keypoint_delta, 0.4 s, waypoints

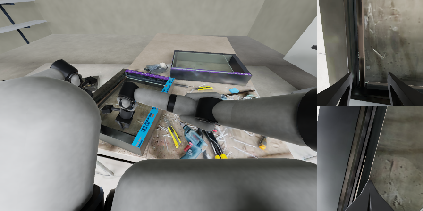R -185 496 326, -33 93 -17, 8 21 97, 0. L -400 433 455, -11 95 28, 92 21 -34, 44. Base. Camera 588, 0 71 70, 100 0 0

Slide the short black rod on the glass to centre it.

R498512493500498495501499495 L500500500504501498496499501 B500500500
